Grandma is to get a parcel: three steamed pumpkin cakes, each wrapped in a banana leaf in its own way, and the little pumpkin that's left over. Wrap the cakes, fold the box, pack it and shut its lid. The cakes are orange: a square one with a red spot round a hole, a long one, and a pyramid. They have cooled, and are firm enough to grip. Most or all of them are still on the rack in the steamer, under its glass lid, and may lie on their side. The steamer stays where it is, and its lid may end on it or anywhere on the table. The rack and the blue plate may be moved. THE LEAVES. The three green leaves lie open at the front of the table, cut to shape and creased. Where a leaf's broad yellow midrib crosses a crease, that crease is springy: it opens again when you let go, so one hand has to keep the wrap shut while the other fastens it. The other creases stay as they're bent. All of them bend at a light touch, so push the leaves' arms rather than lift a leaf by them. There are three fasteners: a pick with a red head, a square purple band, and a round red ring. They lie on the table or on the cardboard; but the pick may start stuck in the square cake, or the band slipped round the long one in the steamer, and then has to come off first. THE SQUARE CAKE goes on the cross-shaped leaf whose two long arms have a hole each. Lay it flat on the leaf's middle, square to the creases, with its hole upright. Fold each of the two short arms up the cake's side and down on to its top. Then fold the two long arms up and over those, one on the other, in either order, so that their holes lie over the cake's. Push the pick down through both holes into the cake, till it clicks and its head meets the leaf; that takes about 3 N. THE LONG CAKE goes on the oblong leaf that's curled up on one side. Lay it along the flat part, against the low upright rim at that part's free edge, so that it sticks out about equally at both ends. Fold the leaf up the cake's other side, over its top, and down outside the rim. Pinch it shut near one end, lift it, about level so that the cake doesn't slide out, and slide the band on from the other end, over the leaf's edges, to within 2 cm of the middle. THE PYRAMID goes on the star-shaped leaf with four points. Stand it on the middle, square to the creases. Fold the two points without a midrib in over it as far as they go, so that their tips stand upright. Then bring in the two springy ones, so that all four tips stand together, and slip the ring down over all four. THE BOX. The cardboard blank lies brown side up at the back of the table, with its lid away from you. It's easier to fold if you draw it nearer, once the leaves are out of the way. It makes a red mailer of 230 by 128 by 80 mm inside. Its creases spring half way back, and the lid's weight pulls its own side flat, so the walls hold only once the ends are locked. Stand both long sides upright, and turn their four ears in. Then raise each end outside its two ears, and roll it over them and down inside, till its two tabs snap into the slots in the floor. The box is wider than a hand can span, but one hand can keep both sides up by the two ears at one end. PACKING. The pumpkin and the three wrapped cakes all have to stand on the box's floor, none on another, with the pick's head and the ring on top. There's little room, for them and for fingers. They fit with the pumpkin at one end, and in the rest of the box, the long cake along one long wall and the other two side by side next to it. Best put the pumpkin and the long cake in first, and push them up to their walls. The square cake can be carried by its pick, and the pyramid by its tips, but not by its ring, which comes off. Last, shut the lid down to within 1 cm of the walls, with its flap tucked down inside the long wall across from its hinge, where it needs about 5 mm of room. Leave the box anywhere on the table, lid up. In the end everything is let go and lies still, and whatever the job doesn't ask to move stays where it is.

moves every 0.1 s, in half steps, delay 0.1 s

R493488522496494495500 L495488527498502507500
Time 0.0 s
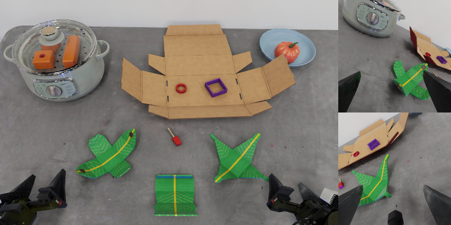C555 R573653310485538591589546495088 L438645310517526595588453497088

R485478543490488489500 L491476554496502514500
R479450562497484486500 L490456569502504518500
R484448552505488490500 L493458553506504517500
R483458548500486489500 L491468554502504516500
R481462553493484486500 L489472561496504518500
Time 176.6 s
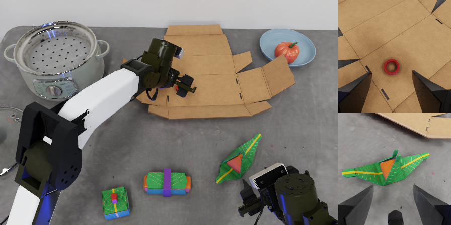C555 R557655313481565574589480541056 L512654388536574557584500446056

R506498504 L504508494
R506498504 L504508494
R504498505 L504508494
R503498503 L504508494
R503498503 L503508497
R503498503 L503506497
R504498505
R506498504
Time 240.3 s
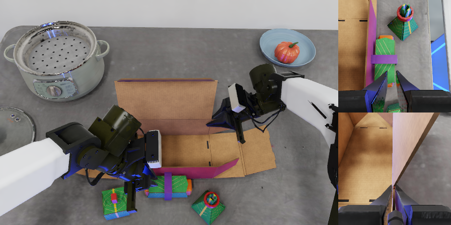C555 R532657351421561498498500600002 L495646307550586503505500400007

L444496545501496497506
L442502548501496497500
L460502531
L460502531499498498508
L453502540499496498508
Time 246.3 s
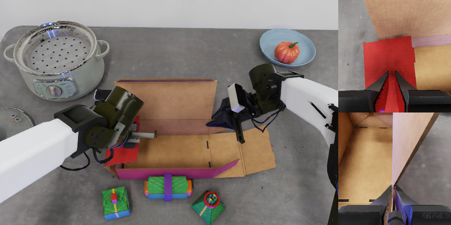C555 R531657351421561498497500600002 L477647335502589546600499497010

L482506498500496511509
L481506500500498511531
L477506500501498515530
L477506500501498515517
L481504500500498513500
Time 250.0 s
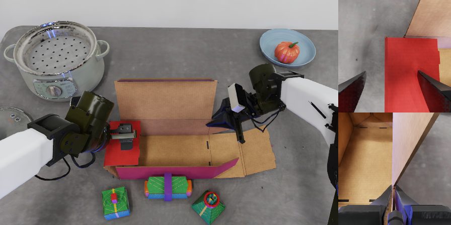C555 R531657350421561498498500600002 L468652335512588546599485503073

L532506501502504463496
L543500502502504474495
L545500501502502493487
L543502502501502508490
L532508501502500523494
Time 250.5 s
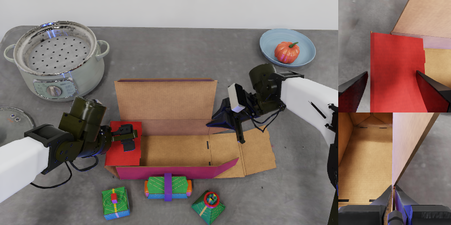C555 R532657350421562498498500600002 L476654335526585546595470501063

L525516500502498529500
R500500500501500502514 L515524499500500532495
R500500500501500502510 L504528499500500530495
R500500500500500500506 L499520498498500520500
L492516496498498513484
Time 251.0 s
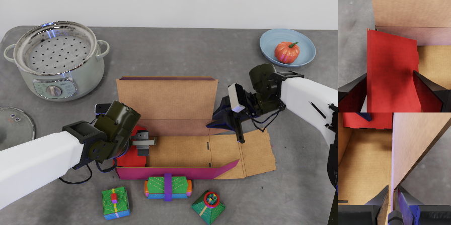C555 R531657351421561498497499600012 L479659335507588546600492500058

L489514498500498511485
L487514498500500511491
L493510498501500508500
L489508498499500504466
L484506497501500502467
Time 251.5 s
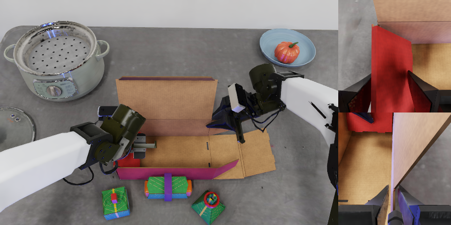C555 R531657351421561498497499600012 L476661335500589546600500501036

L487506498500502500480
hold
L498500501500502500488
L499500498500502500488
L501502497500502500493
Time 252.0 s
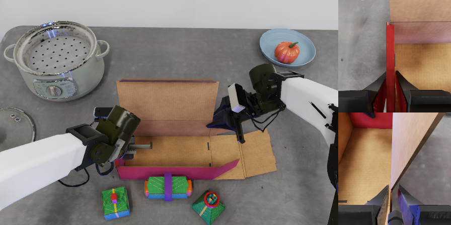C555 R531657351421561498497499600012 L474662335499589546600500501009

L501500497500502500493
L502500499500502500493
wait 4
R500500500500500500524
R500500500500500500524
R500500500500500500514
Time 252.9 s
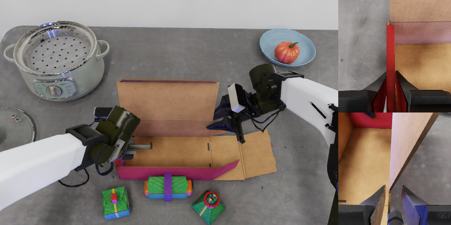C555 R531657351421561498497499600027 L474662335499589547600501501009

hold
hold
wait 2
R517496494492502488507
R531492487483504474507
R543492483477504466510
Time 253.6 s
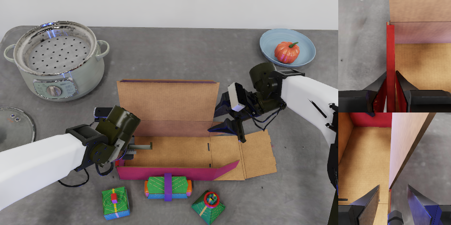C555 R533656350424565497498502600040 L474662335499588547600501501009

R545494478475502464507
R539496467469500473519
R534498458465498478516
R523496445464494489528
R518496436467492497520
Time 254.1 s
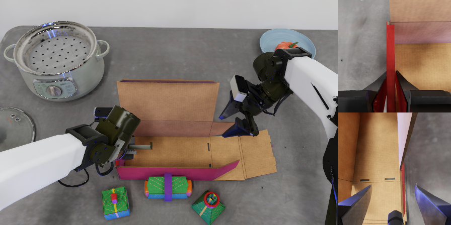C555 R542653344440578480501526597071 L474662335499588547600501501009

R509494433485482501513
R503494435501472504500
R496492440515466505500
R492490446522464507500
R493494468515476505500
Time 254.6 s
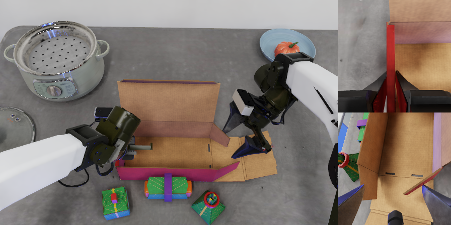C555 R543653331444577469485527595084 L474662335499588547600501500009

R493502487521488505500
R494512496530496507500
R492512503536498506500
R491512510538500506500
R488508513525508504480
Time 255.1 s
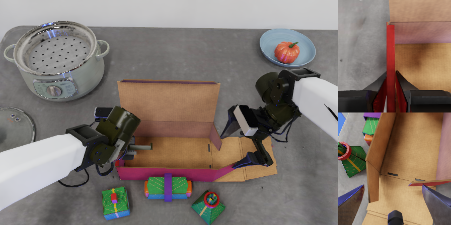C555 R542655328443580481478507597084 L474662335499588547600501500009

R485502518511514502480
R484500516503516501488
R489500510501512502500
R486498509501516502488
R484496510501522504489
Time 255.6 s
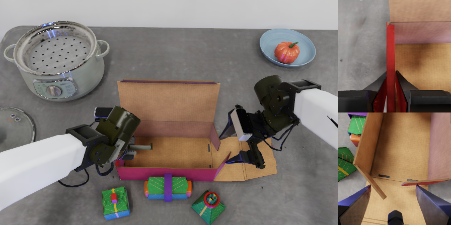C555 R540656330442581492487500599062 L474662335499588547600501500009

R483494512501524504494
R489494510501516504500
R491494505501506504500
R494494502
R494494502
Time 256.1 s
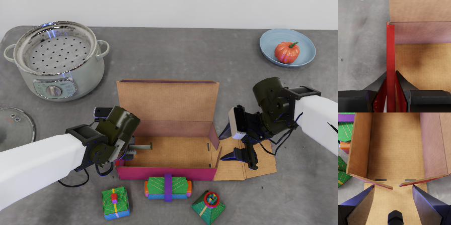C555 R539657331442581499499501600054 L474662335499588547600501501009

R494494502
R494494502
R494494500
R494494500
R494494502
R494494502
R494494500
R494494500
R494494502
R494494502
R494494500
R494494500
R494494502
R494494502
R494494500
R494494500
R494494502
R494494502
R494494500
R494494500
R494494502
R494494500
R494494500
R517468505502516499482
R539440508501532497482
R560440507503538501477
R566456502502536506486
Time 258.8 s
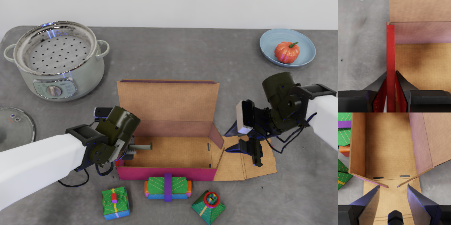C555 R543649333442581508511498599035 L474662335499588547600501500009

R554476498500526506493
R552480497500522513488
R560482496503522516489
R560482496505520515494
R561482498508520516492
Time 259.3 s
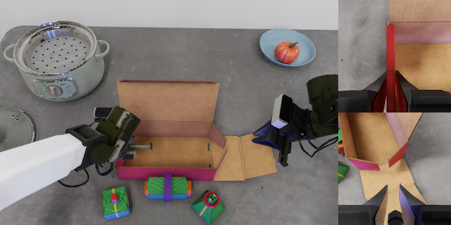C555 R559644333440577522534499594015 L474662335499588547600501500009

R565484498509522520493
R555488500508518516500
R547510501510518516495
R549532500512522517495
R543532502511520513500
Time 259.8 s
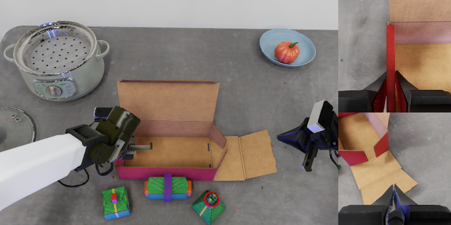C555 R574646332436566539553501585000 L474662335499588547600501500009

R530538507513518512500
R522552507513516512500
R523564507510518511500
R516538509509512507500
R503538509508504504500
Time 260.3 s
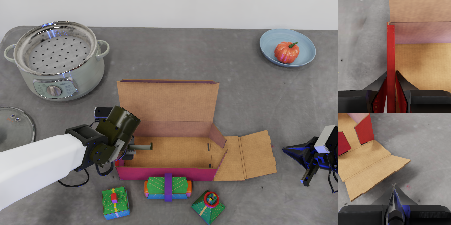C555 R580658332438559552564500577000 L474662335499588547600501500009

R492554507
R492550501
R468518505
R441498506
R455496505
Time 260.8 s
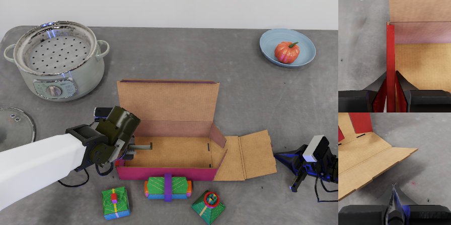C555 R575666332436557552563500577000 L474662335499588547600501500008

R462480507
R450470503
R437458501
R441456501
R439462502495504498500
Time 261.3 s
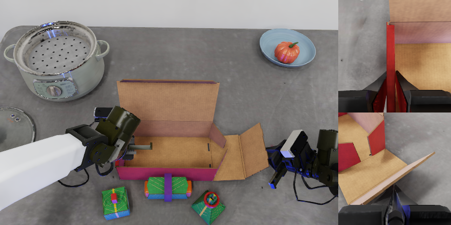C555 R561660332436557552563499578000 L474662335499588547600501500008

R435468502492504494500
R460482501494504496500
R464490500492510494500
R451494500488514491500
R441492500488518489500
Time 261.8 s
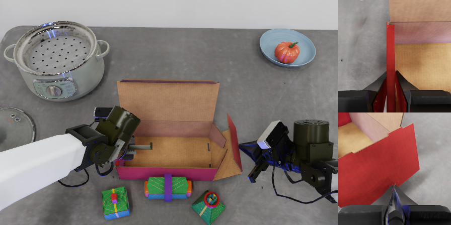C555 R549654333441562552565499576000 L474662335499588547600501501009

R442502497483520489500
R442512493479522488500
R448522491476524487500 L504500499
R477528489481518488500 L504500499
R502526489487512492500 L504500499
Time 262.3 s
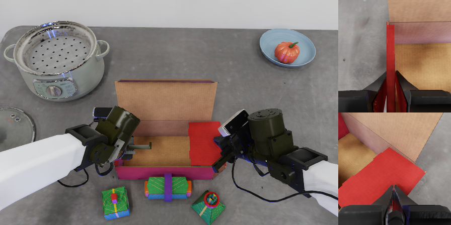C555 R534650335452569555574499567000 L473662335498588547600502502009

R510516486483518489500
R505508485476530487500
R505500485474538486500
R505492490476540487500
R505490496482540491500
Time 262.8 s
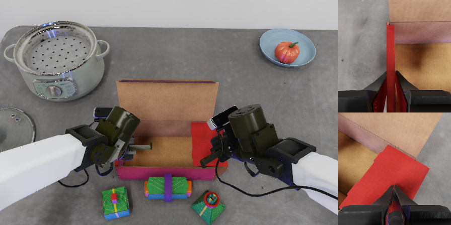C555 R532650332470580551587501550000 L474662335499588547600501501009

R504490501487542494500
R501492502488544496514
R499492503490544497506
R501494502490544497500
R501494502492544496500
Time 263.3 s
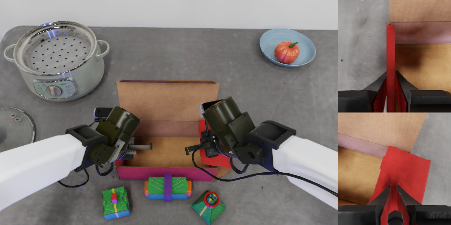C555 R531648332486586549597502524005 L474662335499588547600501501009

R505496502495538498505
R508496504495532498506
R516500503498520494519
R520502502501510491517
R518502502501504491509
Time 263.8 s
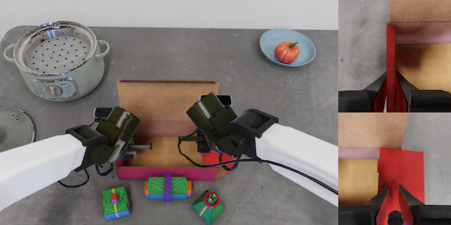C555 R531647332499589546600500502017 L474662335499588547600501501009

R518504502501502491531
R522504503502502487530
R522504503502502487518
R520504504502502487500
R518504502500500489500
